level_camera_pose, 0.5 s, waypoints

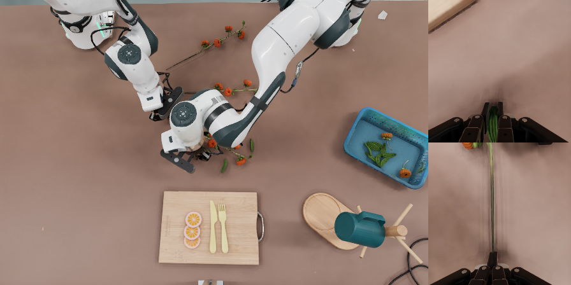R -204 1045 484, 16 98 -11, -54 0 -84, 1. L -94 1042 324, 0 100 -1, -85 1 53, 15. Camera 1059, -2 94 34, 100 2 0
R449761371516598489446500416001 L477761331500600499415501553015

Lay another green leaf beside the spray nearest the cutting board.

R449761371516598490446500416000 L476761331500600500415500553029
